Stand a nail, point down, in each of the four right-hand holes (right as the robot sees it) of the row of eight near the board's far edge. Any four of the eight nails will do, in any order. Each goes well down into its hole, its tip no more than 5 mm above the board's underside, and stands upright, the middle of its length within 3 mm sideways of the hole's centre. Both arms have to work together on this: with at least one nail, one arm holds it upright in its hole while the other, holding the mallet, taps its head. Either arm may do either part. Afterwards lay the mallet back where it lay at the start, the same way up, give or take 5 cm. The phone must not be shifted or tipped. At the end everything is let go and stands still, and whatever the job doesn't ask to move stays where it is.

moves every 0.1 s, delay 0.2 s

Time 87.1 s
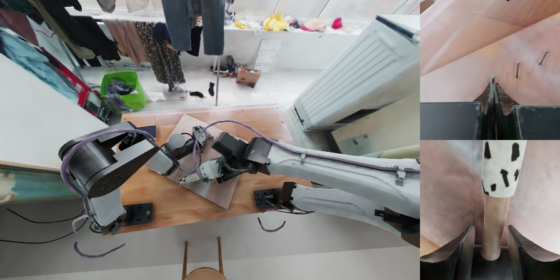C567 R518638269466593487462499593036 L508637309582513555555504417001

R500499499499500500463
R500499499499500500463
R500499500500499500479
R500499500500499500479
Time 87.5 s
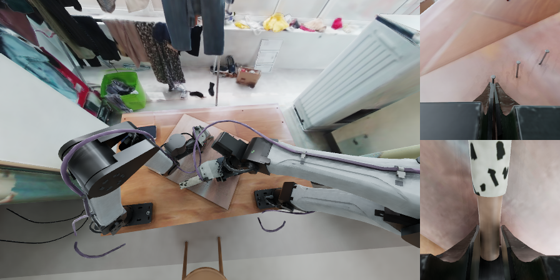C567 R518638269466593487463500593022 L508637309582513555555504417001

R500499500500499500479
R499498500
R500486497500500501490
R500475495499502502490
R498461488498507508490
R496447483497513514490
R494442476495517520490
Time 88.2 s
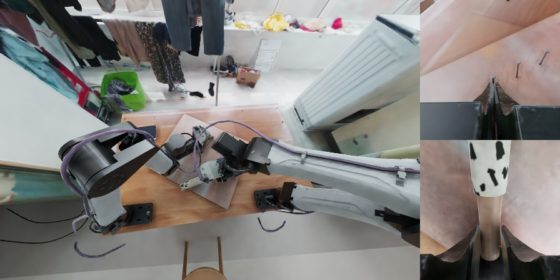C567 R519637268467593486463501593022 L508637309582513555555504417001

R496445470492519521490
R500454466488520519490
R503462465485519518490
R502466470483519517490
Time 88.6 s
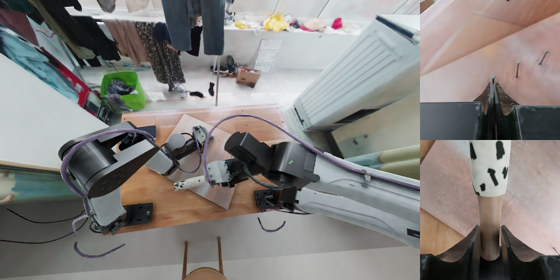C567 R517619261446583490478497597022 L508637309582513555555504417001

R500467475483518518490
R496468484482518519490
R494469491482516521490
R491469503481516522490
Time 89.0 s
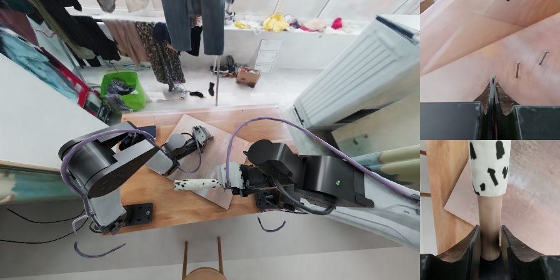C567 R519613254434575490493507599022 L508637309582513555555504417001

R487467513482515523490
R483465521483513524490
R481465525484511525490
R481467531483509525490
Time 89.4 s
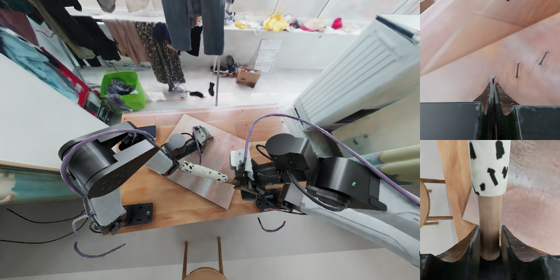C567 R521608256423563492513528595022 L508637309582513555555504417001

R481469535484508525490
R482471539484507524490
R483471540486506524490
R485470529491503521490
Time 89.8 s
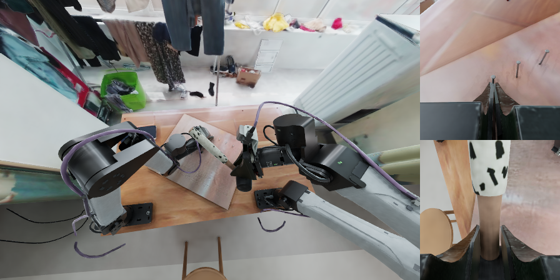C567 R518606267414551495522546586022 L508637309582513555555504417001

R486471530492503520490
R487472533491504520490
R489475530491503517490
R490476536491505517490
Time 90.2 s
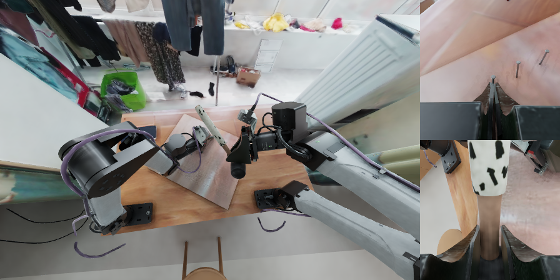C567 R516604278408539497524562575022 L508637309582513555555504417001

R490475537491505517490
R491474534492505516490
R492475537492506516490
R491473540491507517490
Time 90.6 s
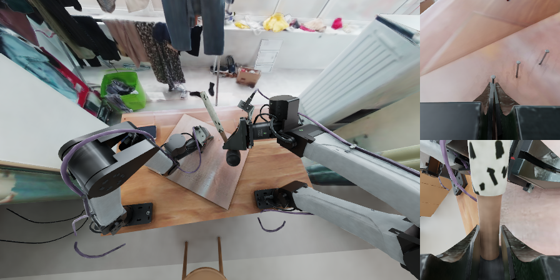C567 R514605290405531502525574562022 L508637309582513555555504417001

R493474534493505515490
R494476537491506515490
R493474540491507516490
R494473533494506514490
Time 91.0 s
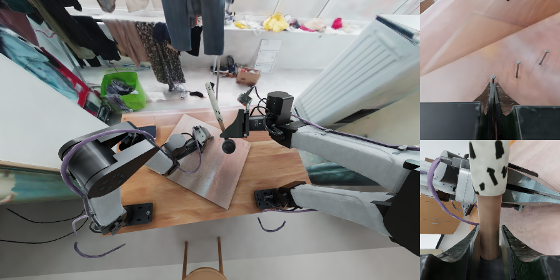C567 R512607301403524508525584548022 L508637309582513555555504417001

R495473535493507514490
R494470539493509515490
R495476544490512515490
R496481545488515514490
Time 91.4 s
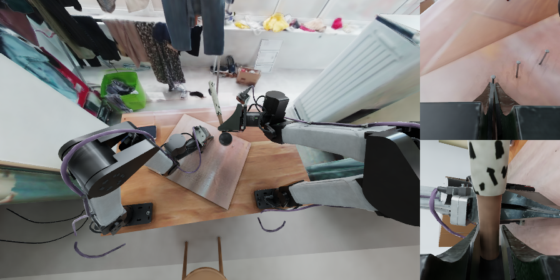C567 R510608310402516513520593530022 L508637309582513555555504417001

R491483543492513512490
R487483541498510511490
R487482536503507509490
R490485524506505508490
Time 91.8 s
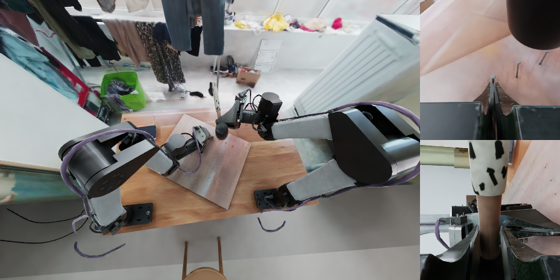C567 R509613319403514521517598512022 L508637309582513555555504417001

R491486513507503507490
R492488508508502506490
R493489507507502506490
R495485507507502505490
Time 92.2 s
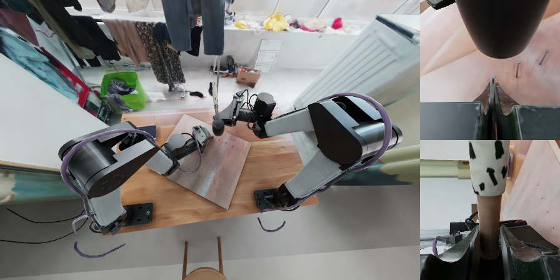C567 R506616324404512525515599508022 L508637309582513555555504417001

R496486507507502505490
R496487506507502505490
R496490506506502505490
R496492505505501505490
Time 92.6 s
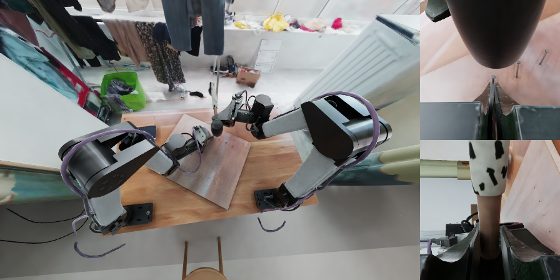C567 R505618325404511526514598510022 L508637309582513555555504417001

R497490505505501505490
R497486505506501505490
R498483505506502505490
R498482505506501505490
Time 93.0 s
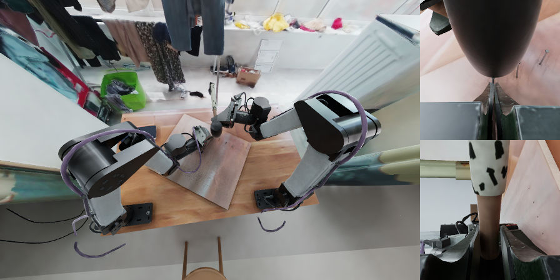C567 R505621325404512525514599509022 L508637309582513555555504417001

R498482505505501504490
R497483504505501504490
R498483504505501504490
R498484504505501504490
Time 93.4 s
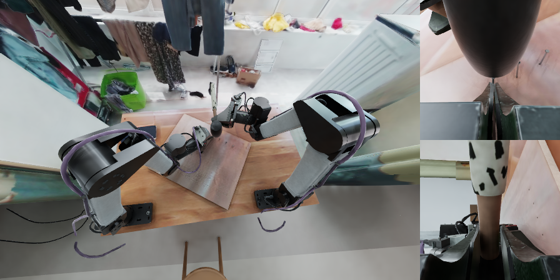C567 R505620325404511526514599510022 L508637309582513555555504417001

R498485504505501503490
R499488504504501502490
R499491503504501502490
R499492503503501501490
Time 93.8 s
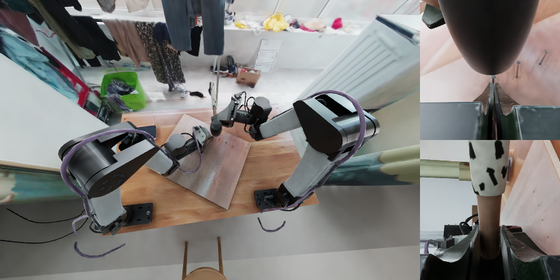C567 R505618325404508526512599512022 L508637309582513555555504417001

R499493502
R500496501
R500496501
R500496501
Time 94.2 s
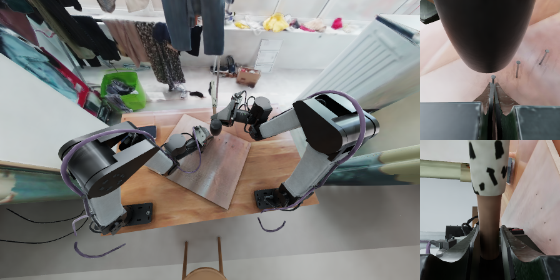C567 R504618325404507527511599513022 L508637309582513555555504417001

R500496501
R500496501
R500498501
hold
hold
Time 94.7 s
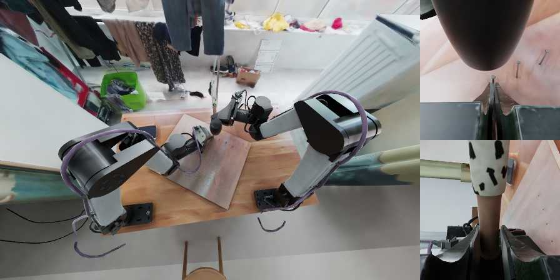C567 R504616326404506527510598514022 L508637309582513555555504417001

R500502500
R500502500
R500502500
R500502500
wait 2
R503510500497501499490
R505519500495501498490
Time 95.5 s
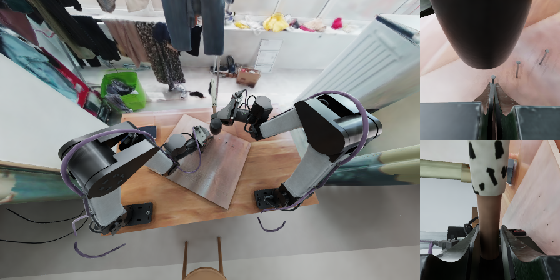C567 R504616326404506527511598514022 L508637309582513555555504417001

R505528499492501497490
R505537498490501497490
R505537498489501497490
R505532498491501497490
R504509499497501499490
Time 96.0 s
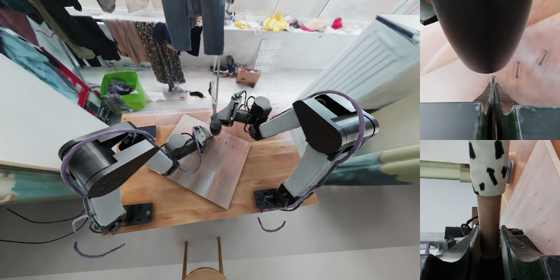C567 R504619326404508527512599511022 L508637309582513555555504417001

R503492500502500501490
R503499499500500500490
R504505499499500500490
R504511498497500499490
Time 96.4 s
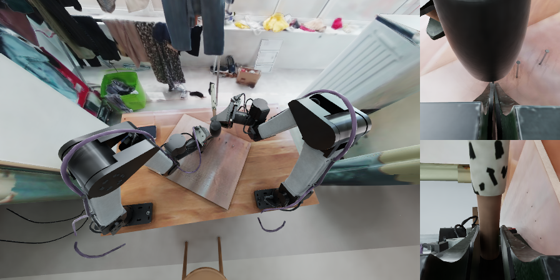C567 R504621326404509527512599509022 L508637309582513555555504417001

R504514498496500499490
R504517497495500499490
R504519497495500498490
R503520497494500498490
R504520497494500498490
R504517498495500499490
R504514498496500499490
R504514498496500499490
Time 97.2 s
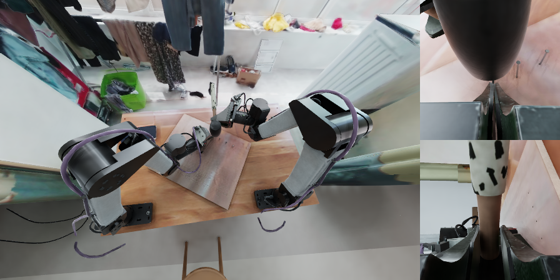C567 R504621326404510527513599509022 L508637309582513555555504417001

R503514498496500499490
R503514498496500499490
R503514498496500499490
R504514498496500499490
R504514498496500499490
R503513498496500499490
R503511498497500499490
R503506498
R502502498
R501502497
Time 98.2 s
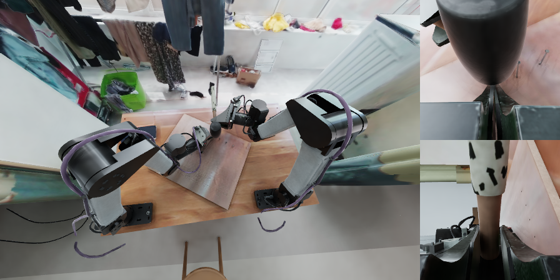C567 R505624326404511527514599506022 L508637309582513555555504417001

R500502497
R500502497
R500502497
R500502497
R500502497
R500501497
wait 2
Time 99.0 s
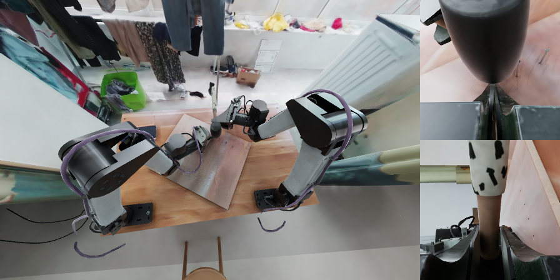C567 R505625326405512528514599506022 L508637309582514555555504417001

hold
R500491499
R500482500
R502468501
R504453503
R506447502506497499490
R508450501511494497490
